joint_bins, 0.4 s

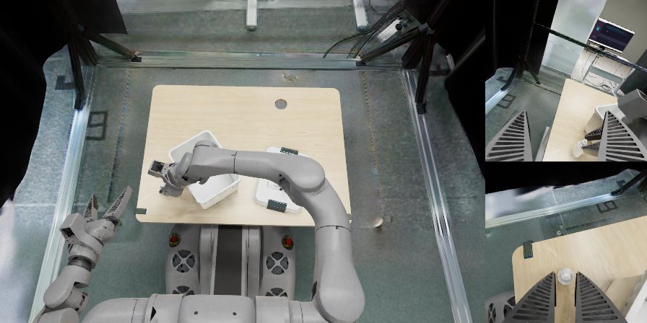R joints 7 -5 -96 -85 88 -55 -12, 425 241 78, 12 43 -89, 97 -26 0, 32. L joints 135 0 -50 -160 -65 41 -4, 343 365 241, 90 -4 -43, 13 -93 36, 119. Camera 28 -40 1308, 38 0 -93, 2 -100 1

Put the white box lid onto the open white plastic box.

136 125 137 121 141 118 121 72 128 128 128 128 128 128 128 253
